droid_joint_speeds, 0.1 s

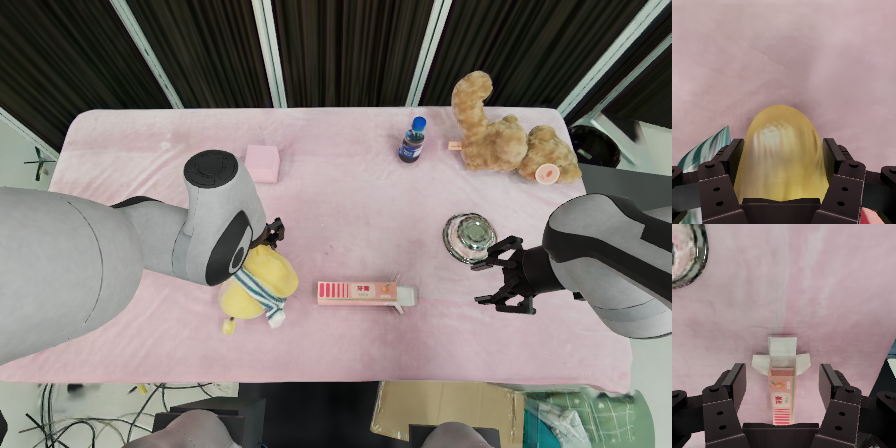R joints 11 -17 -33 -161 26 133 3, 320 -282 150, -2 50 -87, -100 -2 1, 52. L joints 8 1 -21 -157 0 156 -86, 382 164 86, -3 0 -100, 48 -88 -2, 54. Camera 154 -4 825, 37 1 -93, 4 -100 1

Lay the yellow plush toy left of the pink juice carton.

[0.00, 0.00, 0.00, 0.00, 0.00, 0.00, 0.00, 0.39, 0.00, 0.14, 0.02, 0.02, 0.13, 0.09, -0.09, 0.83]
